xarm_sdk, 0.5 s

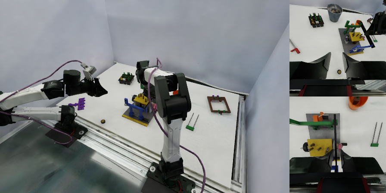R 331 -61 126, 60 -2 -80, -2 -100 2, 25. L 207 203 173, 92 -25 -30, -20 -96 20, 44. Camera -290 -340 692, 68 37 -63, 47 -88 -1
right.set_servo_cartesian([331.5, -60.8, 125.8, 178.8, -36.6, -0.4])
right.set_gripper_position(239)
left.set_servo_cartesian([207.5, 202.8, 173.3, 145.8, -68.8, 20.8])
left.set_gripper_position(421)

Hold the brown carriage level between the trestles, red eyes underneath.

right.set_servo_cartesian([315.8, -64.7, 156.2, 177.9, -32.8, 3.1])
right.set_gripper_position(247)
left.set_servo_cartesian([207.4, 202.8, 173.5, 145.4, -68.9, 21.2])
left.set_gripper_position(427)
